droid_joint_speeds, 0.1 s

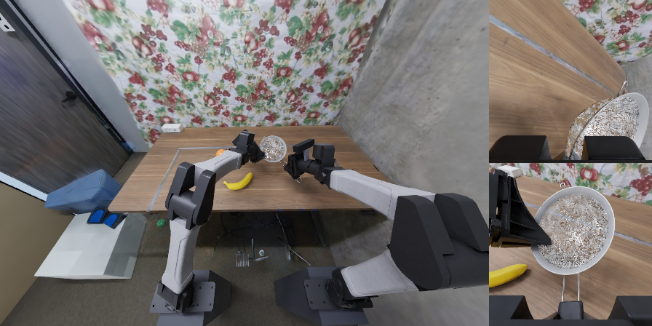R joints 2 94 58 5 -25 -13, 444 -170 127, 76 45 -47, 50 -86 -2, 27. L joints -25 127 100 -4 9 -53, 529 -66 127, 70 -50 -51, 4 -68 73, 6. Camera 5 41 634, 69 0 -73, -2 -100 -2

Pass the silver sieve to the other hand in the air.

[0.02, -0.02, -0.02, 0.00, -0.03, 0.01, 1.00, -0.04, 0.00, 0.03, -0.01, -0.05, 0.02, 1.00]
